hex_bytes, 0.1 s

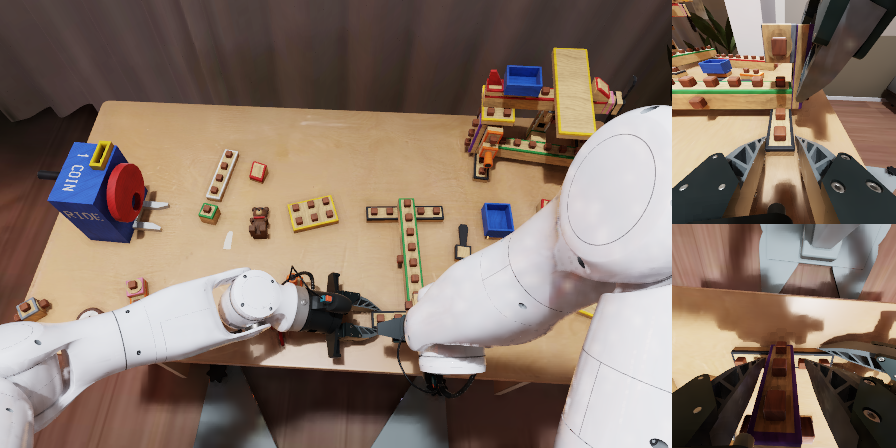R 141 777 208, 1 96 27, -100 1 -1, 49. L 75 821 234, 87 48 1, 1 1 -100, 31. Camera 829, 0 88 47, 100 0 0

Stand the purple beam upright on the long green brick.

7FF7F8801800800800652800800800800800800FEE
